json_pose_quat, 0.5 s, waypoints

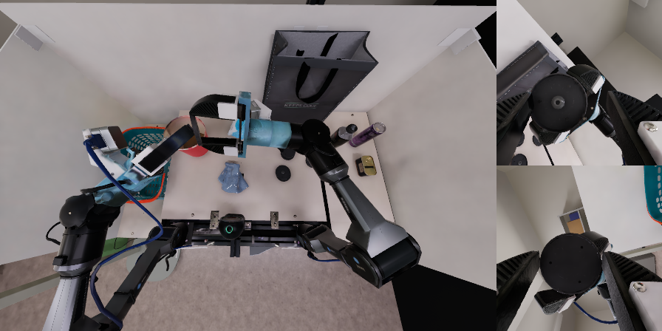R 275 81 417, 7 100 5, -32 7 -95, 73. L 256 102 435, 65 -75 14, -55 -32 77, 85. Camera 110 -25 690, 28 0 -96, 1 -100 0
{"right": {"position": [0.275, 0.081, 0.417], "rotation": [0.719, -0.675, 0.136, 0.095], "gripper": 0.073}, "left": {"position": [0.256, 0.102, 0.435], "rotation": [0.581, 0.654, 0.013, 0.484], "gripper": 0.085}}

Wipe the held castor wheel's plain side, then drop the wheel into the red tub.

{"right": {"position": [0.276, 0.081, 0.418], "rotation": [0.718, -0.675, 0.138, 0.092], "gripper": 0.055}, "left": {"position": [0.266, 0.098, 0.425], "rotation": [0.577, 0.660, 0.025, 0.481], "gripper": 0.086}}
